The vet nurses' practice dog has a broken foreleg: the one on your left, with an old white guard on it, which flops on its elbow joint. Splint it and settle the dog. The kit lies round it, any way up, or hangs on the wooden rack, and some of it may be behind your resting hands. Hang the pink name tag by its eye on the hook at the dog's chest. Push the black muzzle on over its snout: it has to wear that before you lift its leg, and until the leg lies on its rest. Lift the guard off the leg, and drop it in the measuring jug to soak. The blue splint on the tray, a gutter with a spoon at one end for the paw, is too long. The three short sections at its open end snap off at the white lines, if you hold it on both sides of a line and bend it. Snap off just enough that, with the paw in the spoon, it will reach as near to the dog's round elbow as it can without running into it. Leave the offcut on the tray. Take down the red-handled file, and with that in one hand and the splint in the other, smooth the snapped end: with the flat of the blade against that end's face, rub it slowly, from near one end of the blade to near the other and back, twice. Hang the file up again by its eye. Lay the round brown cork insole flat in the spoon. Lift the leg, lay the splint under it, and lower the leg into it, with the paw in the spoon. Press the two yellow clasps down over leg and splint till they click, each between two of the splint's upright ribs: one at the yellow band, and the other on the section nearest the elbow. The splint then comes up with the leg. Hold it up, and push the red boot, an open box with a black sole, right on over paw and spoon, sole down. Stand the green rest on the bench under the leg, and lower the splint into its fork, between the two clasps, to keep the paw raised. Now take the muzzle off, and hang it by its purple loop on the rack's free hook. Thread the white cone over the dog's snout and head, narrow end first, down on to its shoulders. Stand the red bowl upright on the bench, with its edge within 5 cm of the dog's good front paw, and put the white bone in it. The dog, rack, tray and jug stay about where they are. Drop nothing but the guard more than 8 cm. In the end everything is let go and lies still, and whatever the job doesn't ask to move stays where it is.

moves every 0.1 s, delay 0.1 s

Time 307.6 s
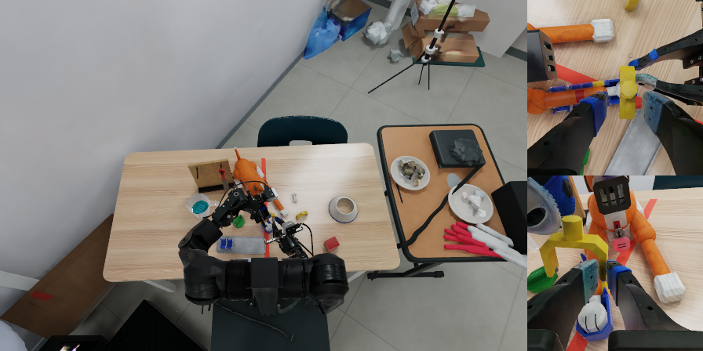C563 R503799356457514589589521540006e542755272 L499790355550586506539483409028e438744310

L504502499500501500473e500497503
L503501498500501500473e499497503
L501500499500501500485
L500500500500500500488
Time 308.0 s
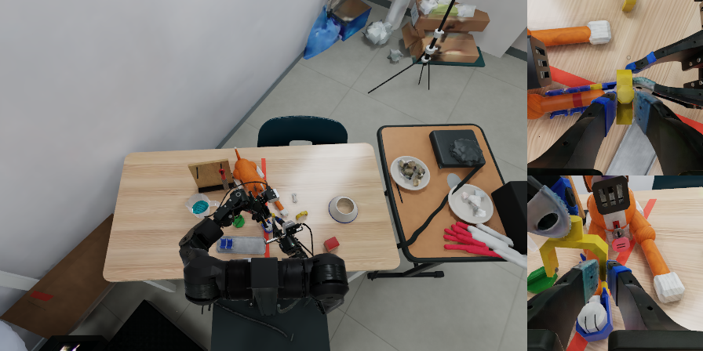C563 R503799356457514589589521540006e542755272 L500791354550587505538483409013e438744311

L501500500500500500488
L500500500500500500488
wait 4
R500501500500500499514
R500501500500500499514
R500500500500500500511
hold
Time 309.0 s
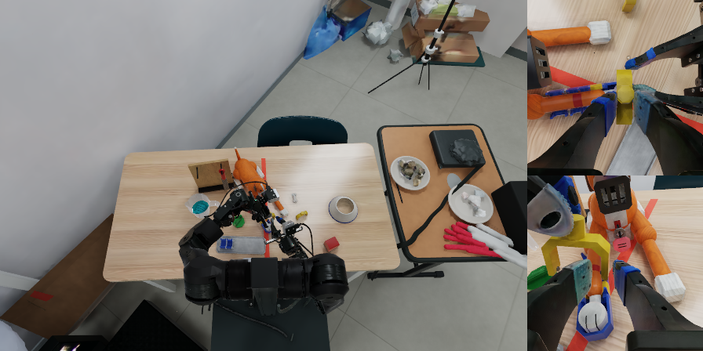C563 R503799356456514589589521541018e542755272 L500791354550586505538483409013e438744311

hold
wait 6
R502499496 L498501497502499499490
R504499492 L495502494503498498490
R512501487499500499500 L489505494506496497490
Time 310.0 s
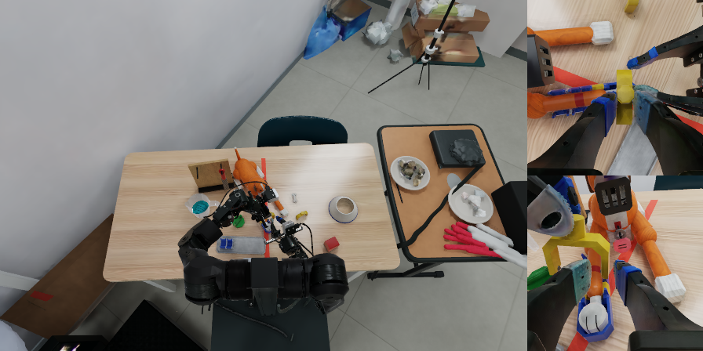C563 R503798355456514589589520541018e543754271 L499791354551586507539485409013e436744309

R520504483498501497500 L485507498509495496490
R529509487497501495540 L482507509510494495490
R534513492495502493540 L481506518510493494490
R529511496496502493538 L485504518507495495490
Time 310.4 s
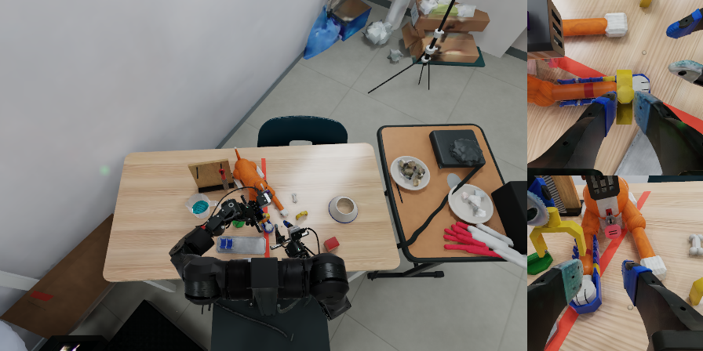C563 R510800351457519588590517540041e547753268 L494793356555581521544494410013e431745303

R527513499496501493519 L487508517504496498490
R531516503495501492508 L491508521504497498490
R535518505495502491500 L491507523504496498490
R526512505497502494500 L495502517503497498490
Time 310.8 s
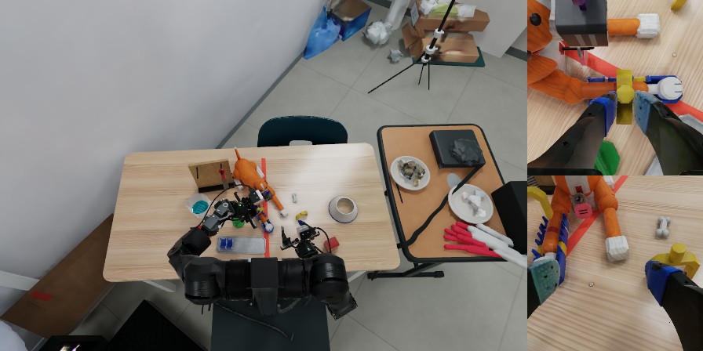C563 R523806352462528588592508537069e552752269 L488797364556577530549499413013e430744303

R519510503497501496500 L498503511
R518510502496501496500 L500503509502500499490e501496508
R519509503497502495500 L501503509e500495508
R516507502498501496500 L500504506
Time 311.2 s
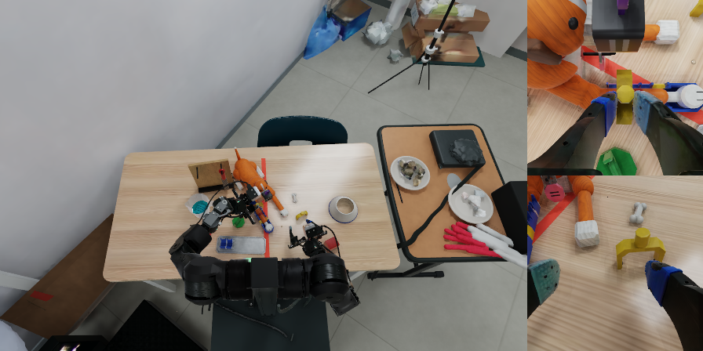C563 R530809353465534587593505536069e554751271 L487798368557575533549500413013e431744305

R513506502498501497500 L498504505500499500490
R511505501498501497500 L501501503
R509505501 L503501501
R509505501498500498500 L503502501
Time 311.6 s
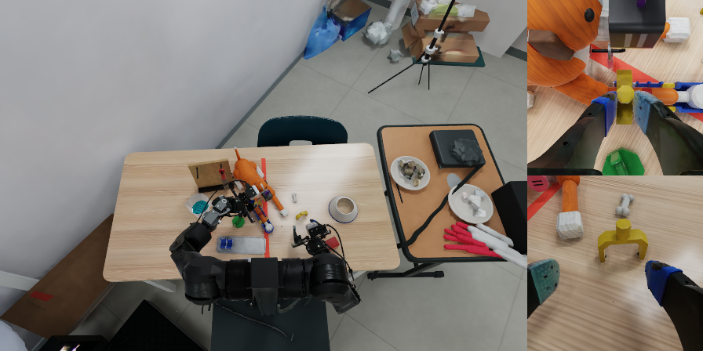C563 R533811353467537587594502535069e554751272 L486799369556575534551500414013e432743307

R510504501 L503502500
R509503501499501498500 L503502500
R507503501 L503501500e498496504
R504502500 L503501500e498496504
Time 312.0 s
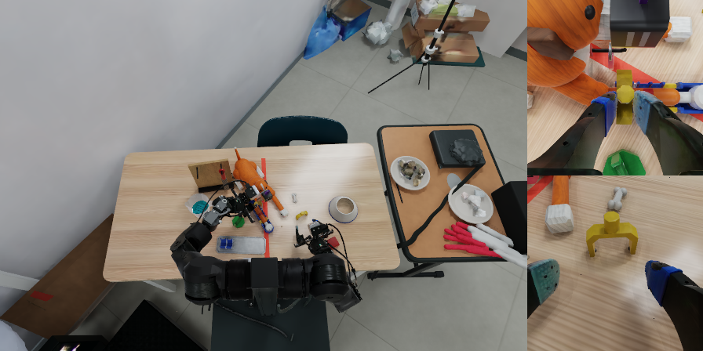C563 R535813354467538586594501535069e555751273 L487800369557575533550500414013e432743307

R503501500
R502501500
R502501500
R502501500
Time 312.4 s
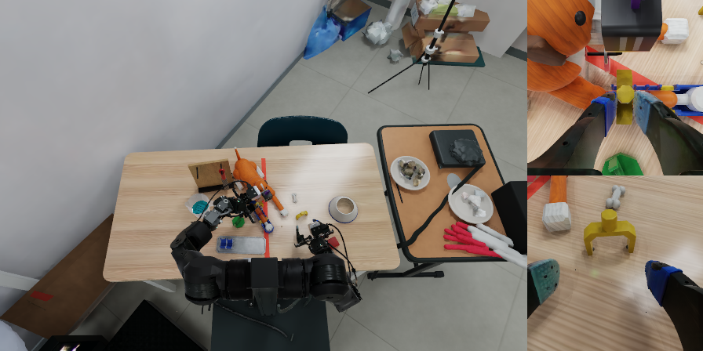C563 R536813354468539586594501535069e555751274 L487800369557575533550500413013e432742308

hold
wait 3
L499500500
L499501499500499499490
L498503499500498499490
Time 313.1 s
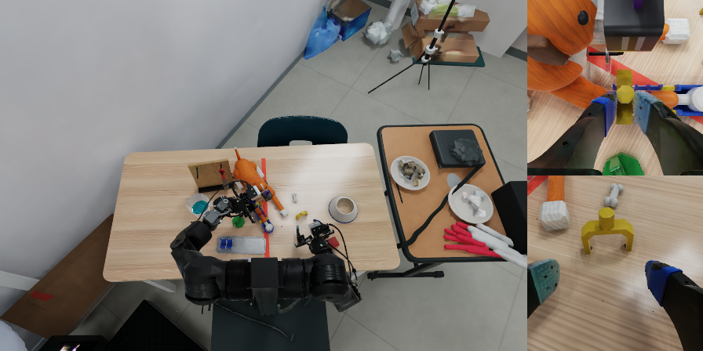C563 R536813354468539586594501534069e555751274 L487800369557575534550500414013e432742308

L498506498
L498508497499498500490
L499510497
L501508497
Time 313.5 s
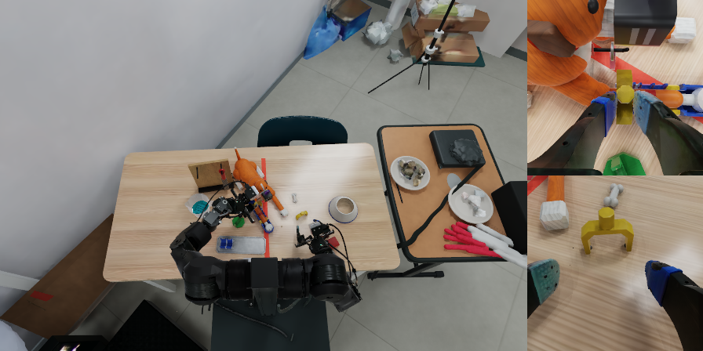C563 R536813354468539586594501534069e555751274 L485801370557574536553500415013e432742308

L502507497
L503508496
L502507496
L501506496e501498503
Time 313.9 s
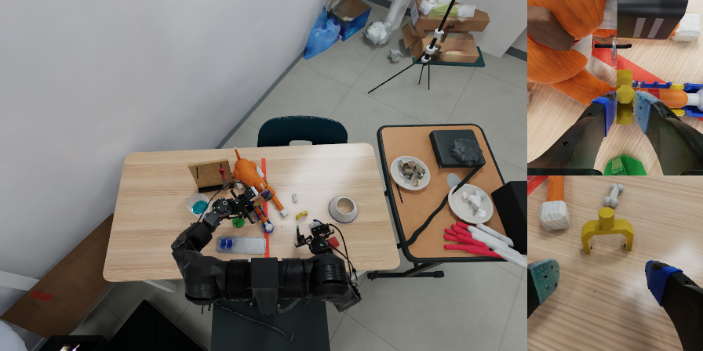C563 R536813354468539586594501534069e555751274 L485803370557574536554500416013e432743308

L501504497e500497503
L501503498
hold
hold
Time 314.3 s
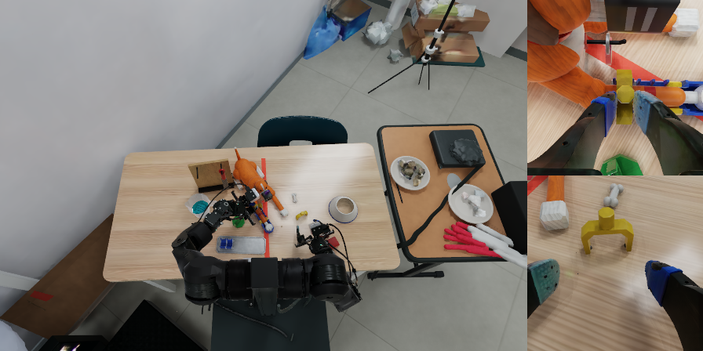C563 R536813354468539586594501534069e555751274 L486805369557575535553500415013e433743308

hold
L501501499
L501502500499500501490
L500503500
L501505500
L500506500
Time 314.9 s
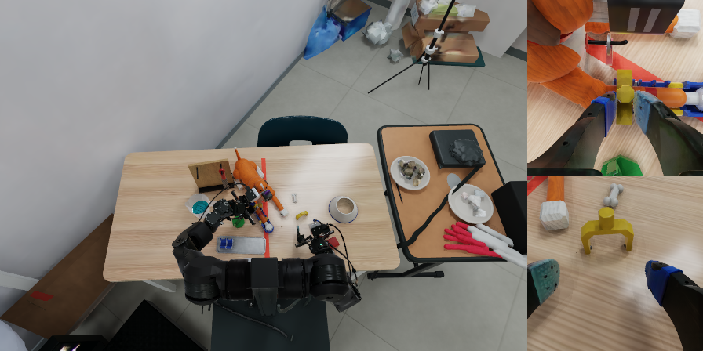C563 R536813354468539586594501534069e555751274 L486805369557575535553499415013e433743308

L500508499
L500508499
L499510498
L499510497
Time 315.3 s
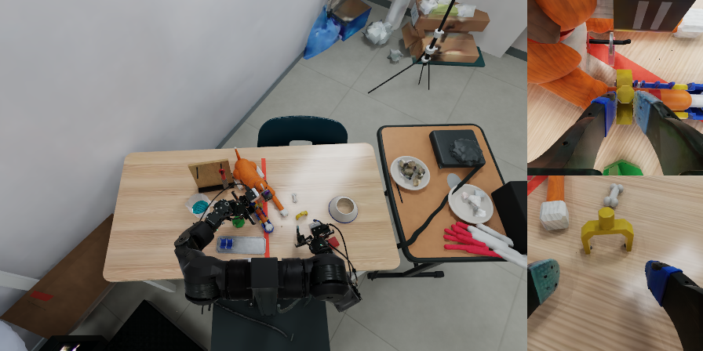C563 R536813354468539586594501534069e555751274 L486807370557574536554500416013e435743309

L500509497
L500508497
L499507497
L499507496
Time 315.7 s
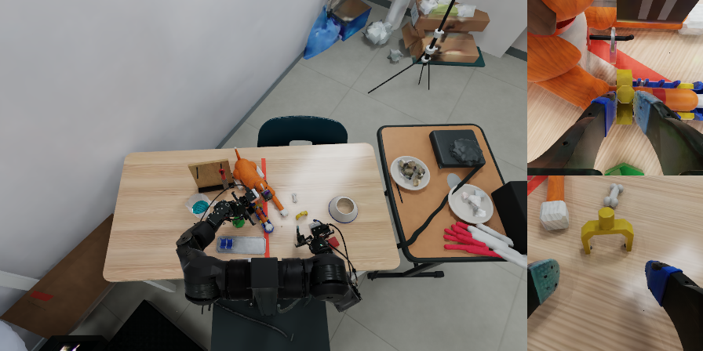C563 R536813354468539586594501534069e555751274 L486809370557574536554500416013e436743309

L499508495
L499508495499501503514
L499508495499501503512
L499507495499501503509
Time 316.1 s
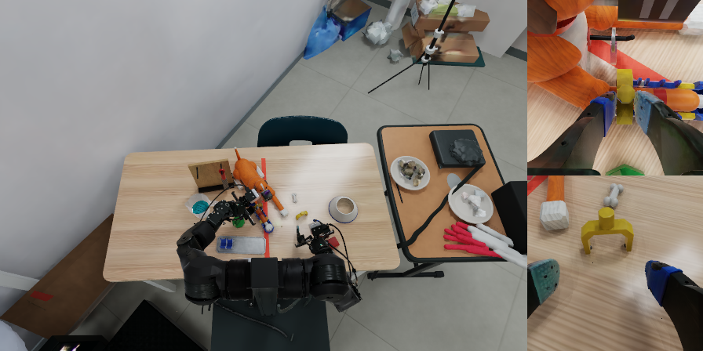C563 R536813354468539586594501534069e555751274 L486810370557574536553500416019e436743310

L501502498
L502501498
L502501498
hold
hold
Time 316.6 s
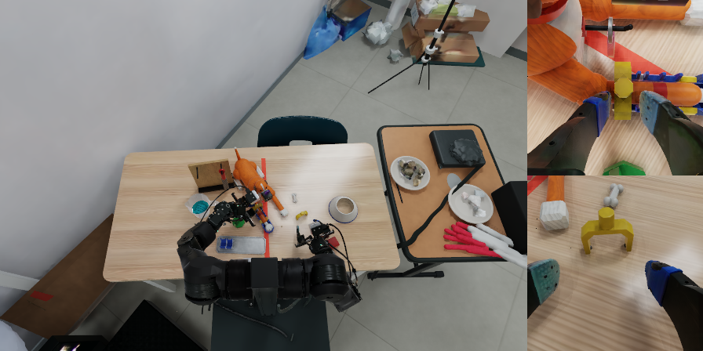C563 R536813354468539586594501534069e555751274 L485811369556575535553500415023e436744310

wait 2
L500499500
L501499500
L501498501
L501497502500499501500
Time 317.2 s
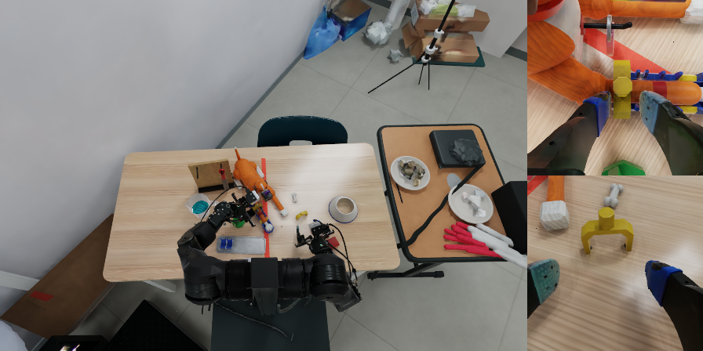C563 R536813354468539586594501534069e555751274 L485811369555576535553500415023e436744309

L502495503
L503494503501499501500
L503494504
L503494504
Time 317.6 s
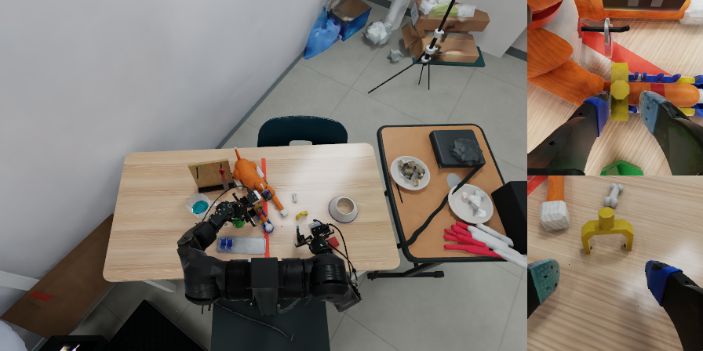C563 R536813354468539586594501534069e555751274 L486811369553577535553502415023e436744309

L501495504
L501495504
L500495504
L500496504
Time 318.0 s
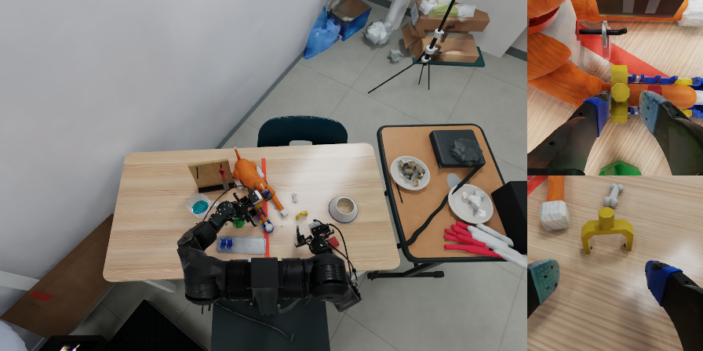C563 R536813354468539586594501534069e555751274 L487810369553578535553502415023e436744310

L500496504
L500496504
L500496504
L500497503
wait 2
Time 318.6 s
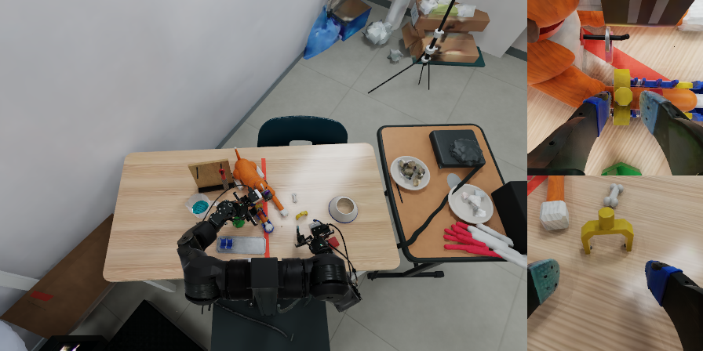C563 R536813354468539586594501534069e555751274 L487809370553577535554502416023e436744310

hold
L500499501500499501500
hold
L501499501
L500499501
hold
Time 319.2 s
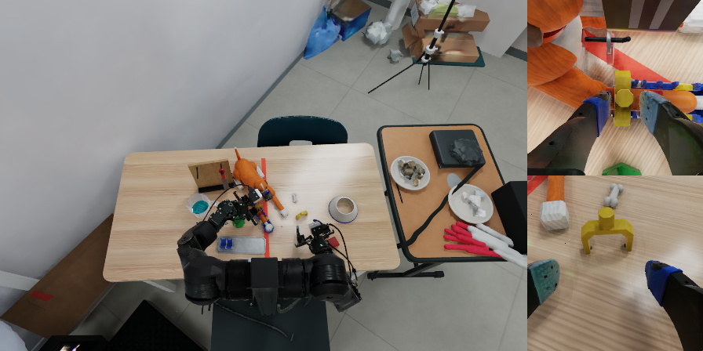C563 R536813354468539586594501534069e555751274 L487809370553577536554502416023e436743310

L500499501
L500499500500499501477
L500499500500499501477
L501500499500500500488
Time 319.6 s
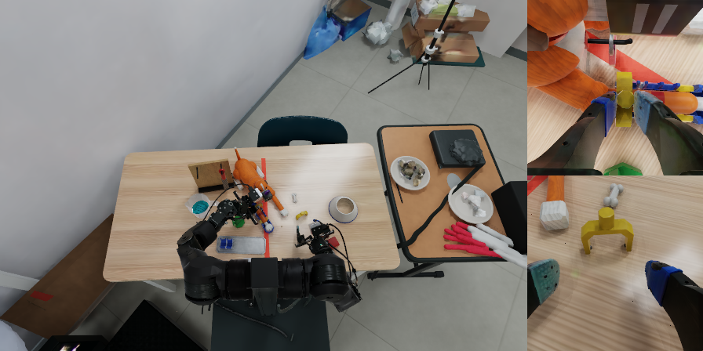C563 R536813354468539586594501534069e555751274 L487809370552578536555503416013e436743310

L500500499500500500488
L500501499500500500488
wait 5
L500500500501500501490
L500500499503500501490
L500500498504501502490
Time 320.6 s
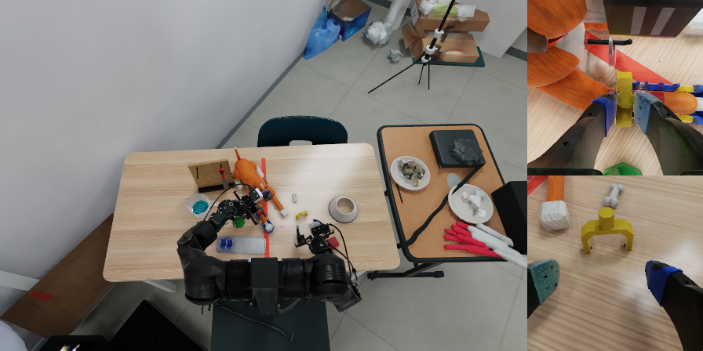C563 R536813354468539586594501534069e555751274 L487808370551577537555504416013e436744309

L500500498505501502490
L501501497506501503490
L501500498507501503490
L501500498507501503490
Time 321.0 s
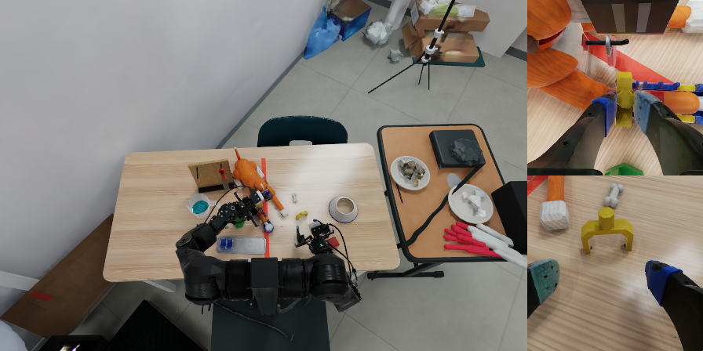C563 R536813354468539586594501534069e555751274 L487808370549576543553513416013e435744308

L500500498506501502490
L500501498506501502490
L500502498505501502490
L500503498504500502490
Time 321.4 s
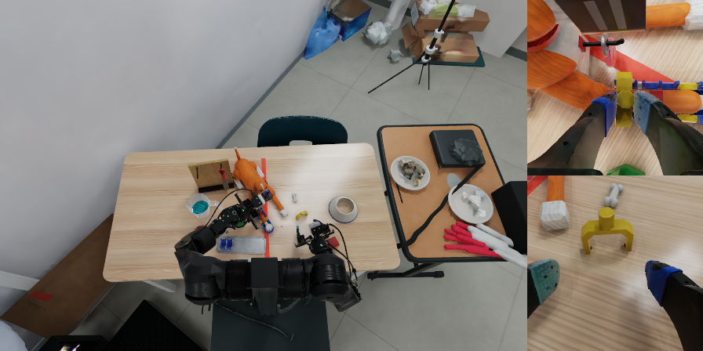C563 R536813354468539586594501534069e555751274 L488809369548573548552520417013e434745306

L500504499
L500505499500500500490
L499505499497500499490
L500505499495500498490
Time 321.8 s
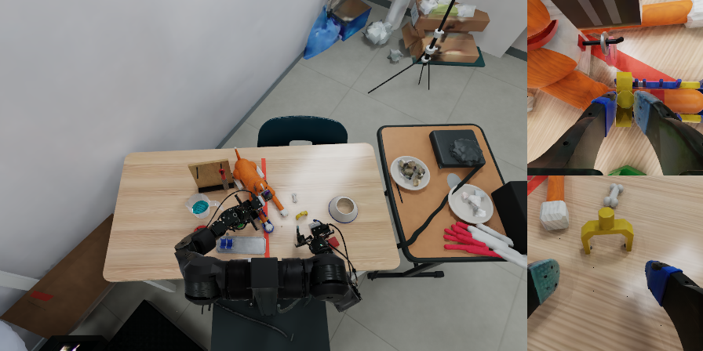C563 R536813354468539586594501534069e555751274 L487809369548572549552522417013e434745306

L500505498494500498490
L501504499494500498490
L501505498493500498490
L500505498493500498490
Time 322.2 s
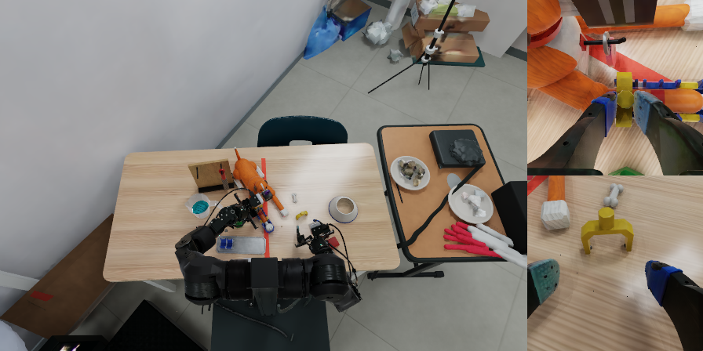C563 R536813354468539586594501534069e555751274 L487809370553573544553513416013e435744307

L500506497493500498490
L500507497493500498490
L500507497493500499490
L500507496494500499490
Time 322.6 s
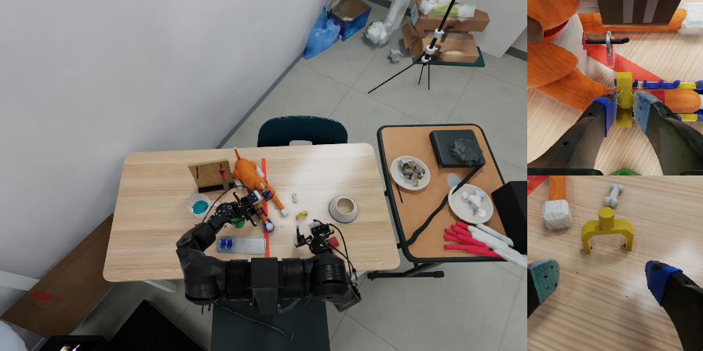C563 R536813354468539586594501534069e555751274 L487809370557573539553503415013e436744309

L499507495495500500490
L500508495496501501490
L500508495497501502514
L500508495498500502512
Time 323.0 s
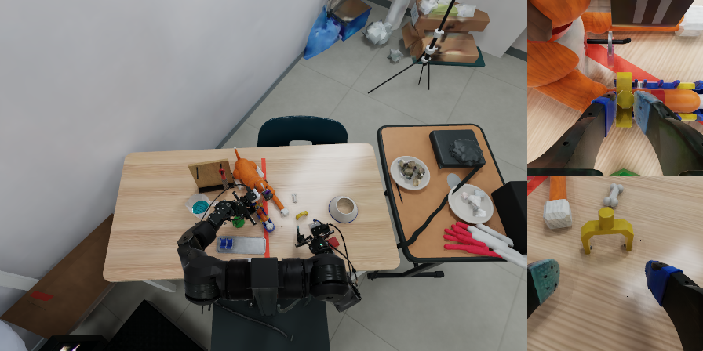C563 R536813354468539586594501534069e555751274 L487809371558573536553500415014e437744310

L499507495498500502509
L499504497
L500502498
hold
